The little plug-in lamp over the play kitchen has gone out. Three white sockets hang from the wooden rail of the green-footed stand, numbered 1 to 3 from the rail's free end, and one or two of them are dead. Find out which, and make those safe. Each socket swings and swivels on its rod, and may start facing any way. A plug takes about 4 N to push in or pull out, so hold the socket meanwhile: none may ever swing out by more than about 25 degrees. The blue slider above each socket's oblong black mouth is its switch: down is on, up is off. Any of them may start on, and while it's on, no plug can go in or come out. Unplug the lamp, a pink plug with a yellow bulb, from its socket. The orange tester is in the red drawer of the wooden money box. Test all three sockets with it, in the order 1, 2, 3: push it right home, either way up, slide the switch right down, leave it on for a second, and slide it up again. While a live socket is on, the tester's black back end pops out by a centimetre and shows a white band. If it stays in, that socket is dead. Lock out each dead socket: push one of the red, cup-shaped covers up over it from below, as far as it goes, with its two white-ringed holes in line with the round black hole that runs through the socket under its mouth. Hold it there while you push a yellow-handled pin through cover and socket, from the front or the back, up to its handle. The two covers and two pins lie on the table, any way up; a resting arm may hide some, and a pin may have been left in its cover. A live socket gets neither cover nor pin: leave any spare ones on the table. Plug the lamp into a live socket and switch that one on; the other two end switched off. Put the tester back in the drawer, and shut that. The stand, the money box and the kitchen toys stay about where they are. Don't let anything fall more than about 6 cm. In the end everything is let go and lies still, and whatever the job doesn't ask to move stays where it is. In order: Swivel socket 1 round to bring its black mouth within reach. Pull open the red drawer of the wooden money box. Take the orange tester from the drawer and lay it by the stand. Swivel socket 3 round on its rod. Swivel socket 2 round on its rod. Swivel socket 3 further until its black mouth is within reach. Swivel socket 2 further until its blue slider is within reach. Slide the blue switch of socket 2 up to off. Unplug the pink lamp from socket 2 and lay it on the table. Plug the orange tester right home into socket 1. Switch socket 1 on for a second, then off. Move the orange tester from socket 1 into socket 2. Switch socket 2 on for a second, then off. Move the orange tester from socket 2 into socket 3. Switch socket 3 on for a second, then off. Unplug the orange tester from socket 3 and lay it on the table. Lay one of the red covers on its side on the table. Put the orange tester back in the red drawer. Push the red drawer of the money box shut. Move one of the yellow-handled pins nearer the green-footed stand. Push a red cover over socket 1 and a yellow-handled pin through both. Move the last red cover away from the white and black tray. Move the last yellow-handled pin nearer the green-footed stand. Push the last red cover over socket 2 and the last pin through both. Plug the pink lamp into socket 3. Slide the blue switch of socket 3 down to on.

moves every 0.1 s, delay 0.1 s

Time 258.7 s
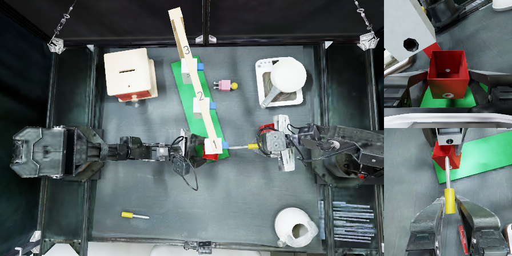C583 R538680250432573494493502600014 L512699250597525504507457590049

L511494513495493492490
L508494509497495494490
L507493507497496493490
L507492507496496492490
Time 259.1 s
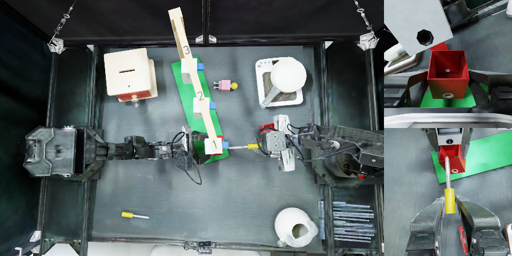C583 R538680250432573494493502600014 L514699253598520509500461592049

L508491508495495491490
L507491509495495491490
L506492507496496493490
L505493504498498495490
